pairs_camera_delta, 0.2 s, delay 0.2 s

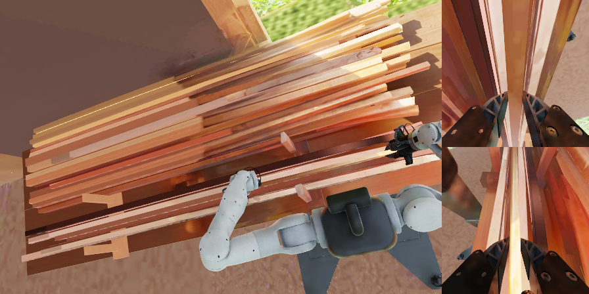R 693 22 1428, -23 29 93, -21 -95 25, 17. L 90 201 1613, 1 26 97, 21 94 -26, 21. Camera 1708, -35 -20 -92

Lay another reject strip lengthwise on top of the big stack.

R: position x=-38 y=-49 z=-72 rotation rx=+8.3 ry=-2.9 rz=-2.9 grip=-17 | L: position x=-39 y=-50 z=-72 rotation rx=+8.6 ry=-2.9 rz=-2.7 grip=-21
